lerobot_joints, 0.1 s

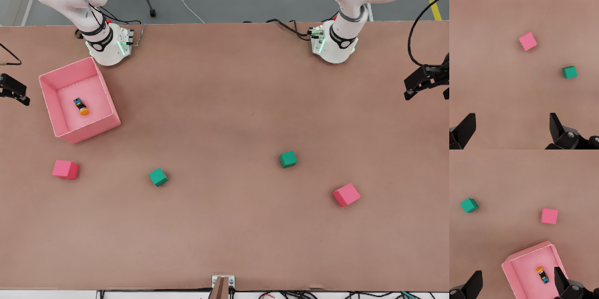R joints -3 -7 1 -103 3 95 -7, 516 -528 457, 1 4 -100, 10 -99 -4, 89. L joints -1 -6 -4 -97 1 91 -4, 523 502 490, 4 1 -100, 0 -100 -1, 89. Camera 855 32 1062, -33 -2 -94, 0 100 -2
{"right_j1.pos": -3.1, "right_j2.pos": -7.5, "right_j3.pos": 1.3, "right_j4.pos": -102.8, "right_j5.pos": 3.1, "right_j6.pos": 95.0, "right_j7.pos": -6.9, "right_grip.pos": 100, "left_j1.pos": -0.6, "left_j2.pos": -6.3, "left_j3.pos": -3.8, "left_j4.pos": -96.9, "left_j5.pos": 0.7, "left_j6.pos": 91.5, "left_j7.pos": -3.9, "left_grip.pos": 100}

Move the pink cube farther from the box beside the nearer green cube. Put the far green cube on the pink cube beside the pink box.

{"right_j1.pos": 0.3, "right_j2.pos": -4.0, "right_j3.pos": 5.2, "right_j4.pos": -109.1, "right_j5.pos": 2.9, "right_j6.pos": 104.8, "right_j7.pos": -5.4, "right_grip.pos": 100, "left_j1.pos": -0.7, "left_j2.pos": 0.2, "left_j3.pos": -4.4, "left_j4.pos": -101.8, "left_j5.pos": 1.2, "left_j6.pos": 102.3, "left_j7.pos": -11.7, "left_grip.pos": 100}
